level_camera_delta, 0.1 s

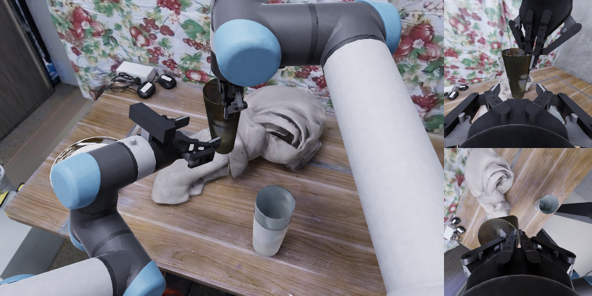R 14 465 501, -3 100 9, 28 10 -96, 5. L -43 513 486, 63 34 70, 74 -1 -67, 85. Camera 873, 0 76 65, 100 0 0

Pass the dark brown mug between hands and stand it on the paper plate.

R500500500500500500495 L520510521
